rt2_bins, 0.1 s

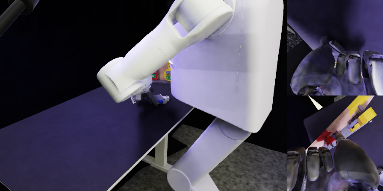R 558 -347 118, 27 -64 -72, -86 -50 12, 35, tips -46 -75 199, -43 -116 198, -21 -78 100, -1 -80 94, 19 -82 88. L 362 -54 8, -17 -30 -94, 87 -49 0, 89, tips -45 55 202, -46 160 200, -12 79 104, 7 80 96, 27 83 87. Camera -261 777 498, 57 -72 -40, -78 -62 0

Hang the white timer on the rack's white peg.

0 128 128 128 128 128 128 135 128 129 128 127 127 128 128 128 128 128 128 128 128 128 128 128 127 129 128 128 128 69 129 131 128 130 124 129 128 128 128 128 128 128 128 128 128
